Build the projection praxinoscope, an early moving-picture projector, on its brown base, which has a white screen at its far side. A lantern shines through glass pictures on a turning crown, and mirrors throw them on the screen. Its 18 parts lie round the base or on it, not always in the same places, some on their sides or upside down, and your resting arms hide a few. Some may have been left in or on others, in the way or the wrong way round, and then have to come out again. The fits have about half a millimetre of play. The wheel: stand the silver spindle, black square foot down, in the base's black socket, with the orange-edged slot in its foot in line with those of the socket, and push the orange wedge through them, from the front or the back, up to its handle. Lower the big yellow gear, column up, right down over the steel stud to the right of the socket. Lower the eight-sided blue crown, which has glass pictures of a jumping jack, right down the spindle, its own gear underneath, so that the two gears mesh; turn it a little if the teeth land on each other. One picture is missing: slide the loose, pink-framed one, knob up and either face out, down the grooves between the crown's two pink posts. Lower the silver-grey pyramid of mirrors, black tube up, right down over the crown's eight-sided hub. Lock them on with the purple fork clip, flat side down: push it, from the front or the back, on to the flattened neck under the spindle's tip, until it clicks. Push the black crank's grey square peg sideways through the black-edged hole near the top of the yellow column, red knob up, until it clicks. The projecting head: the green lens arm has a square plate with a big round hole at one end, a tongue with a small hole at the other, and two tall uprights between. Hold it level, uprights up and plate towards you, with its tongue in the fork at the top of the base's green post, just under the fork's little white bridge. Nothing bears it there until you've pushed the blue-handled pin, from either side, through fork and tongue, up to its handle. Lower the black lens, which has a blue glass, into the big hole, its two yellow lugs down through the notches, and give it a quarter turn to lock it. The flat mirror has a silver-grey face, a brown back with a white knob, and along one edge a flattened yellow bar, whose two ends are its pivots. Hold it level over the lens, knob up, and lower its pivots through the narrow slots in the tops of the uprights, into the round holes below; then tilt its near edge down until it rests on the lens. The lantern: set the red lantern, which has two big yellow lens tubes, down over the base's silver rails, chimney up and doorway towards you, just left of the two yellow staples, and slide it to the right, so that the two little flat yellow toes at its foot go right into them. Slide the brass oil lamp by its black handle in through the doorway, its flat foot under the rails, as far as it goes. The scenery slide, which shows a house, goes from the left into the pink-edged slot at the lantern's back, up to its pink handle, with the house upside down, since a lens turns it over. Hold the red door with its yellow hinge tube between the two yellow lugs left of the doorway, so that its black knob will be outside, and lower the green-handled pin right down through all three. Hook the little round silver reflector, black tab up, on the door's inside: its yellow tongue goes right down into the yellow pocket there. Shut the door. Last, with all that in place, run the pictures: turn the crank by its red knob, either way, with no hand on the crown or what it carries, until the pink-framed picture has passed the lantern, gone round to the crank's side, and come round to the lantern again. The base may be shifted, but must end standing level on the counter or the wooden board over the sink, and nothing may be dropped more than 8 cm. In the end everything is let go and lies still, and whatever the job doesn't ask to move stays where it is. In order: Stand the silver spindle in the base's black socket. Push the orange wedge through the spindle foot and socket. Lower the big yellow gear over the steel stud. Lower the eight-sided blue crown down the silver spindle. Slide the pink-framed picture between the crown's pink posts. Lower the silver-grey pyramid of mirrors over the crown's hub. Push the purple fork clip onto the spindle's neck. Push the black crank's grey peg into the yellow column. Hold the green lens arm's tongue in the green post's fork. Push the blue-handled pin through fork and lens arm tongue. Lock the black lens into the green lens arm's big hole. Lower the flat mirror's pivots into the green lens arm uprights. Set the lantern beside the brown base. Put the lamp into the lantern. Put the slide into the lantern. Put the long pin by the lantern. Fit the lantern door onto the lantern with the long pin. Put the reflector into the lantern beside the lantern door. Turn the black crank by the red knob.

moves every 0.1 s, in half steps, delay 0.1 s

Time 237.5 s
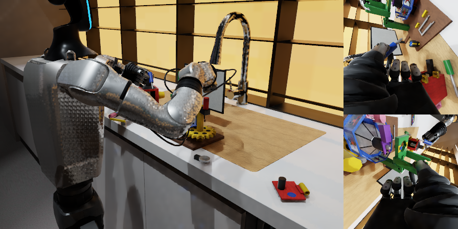C519 R511546475440533573423498437017e499546394 L476549515577506436556542572013e421559482

L500504502
L500504502
hold
hold
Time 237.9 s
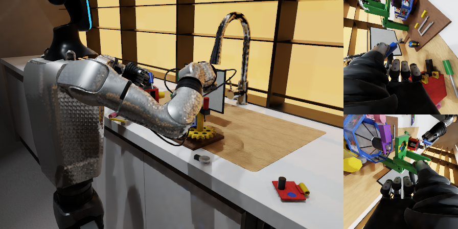C519 R511546475440533573423498437017e499546394 L476549515577507437555542572013e421559482

hold
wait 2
L486508506510502512490
L472516515521506525490
L463524517529508533490
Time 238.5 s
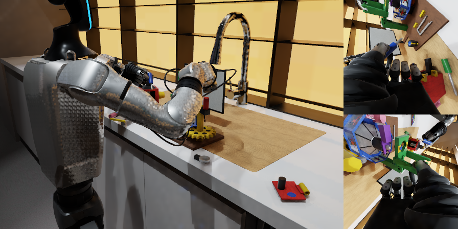C519 R511546475440533573423498437017e499546394 L474550516576512437554542573013e420558483

L463528517529508535490
L461528517529508535490
L461528517529508535490
L459528517529508535490
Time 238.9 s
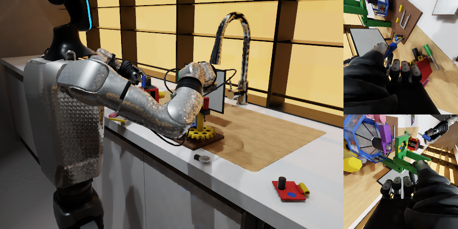C519 R511546475440533573423498437017e499546394 L468554519568539438550538578013e415555485

L459526519529506535490
L459524519529506535490
L459526519529506535490e462482507
L459524519531506535490e460482505
